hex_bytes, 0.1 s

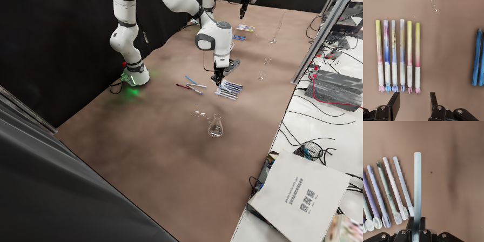R 177 720 804, 3 100 -1, -74 1 -67, 10. L 513 720 1698, 0 100 0, -52 0 -85, 44. Camera 840, -7 81 59, 100 8 0

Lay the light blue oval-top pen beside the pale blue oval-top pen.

8277F78C47FF808746FFD800800800800800800809
